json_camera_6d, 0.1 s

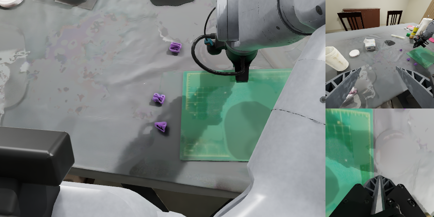R 185 -111 916, 18 17 97, 2 -98 17, 0. L -437 -56 713, 50 -46 73, 85 41 -32, 83. Camera 858, -17 -35 -92
{"right": {"position": [0.185, -0.111, 0.916], "rotation": [-0.984, 0.010, 0.178, 0.022, -0.985, 0.172], "gripper": 0.000}, "left": {"position": [-0.437, -0.056, 0.713], "rotation": [0.151, -0.785, -0.601, 0.851, 0.412, -0.324], "gripper": 0.083}}

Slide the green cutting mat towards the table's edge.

{"right": {"position": [0.186, -0.109, 0.919], "rotation": [-0.984, 0.009, 0.179, 0.022, -0.985, 0.173], "gripper": 0.000}, "left": {"position": [-0.437, -0.056, 0.713], "rotation": [0.151, -0.785, -0.601, 0.851, 0.412, -0.324], "gripper": 0.083}}
